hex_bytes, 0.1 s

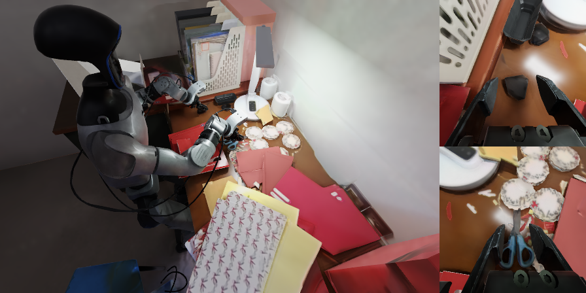R 80 612 516, 57 75 35, 53 0 -85, 37. L -85 614 704, 53 75 38, 59 -1 -81, 60. Camera 647, 0 80 60, 100 0 0

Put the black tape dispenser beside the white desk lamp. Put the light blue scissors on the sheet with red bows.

7F47FC8108008008008E87FA80380A800800800448
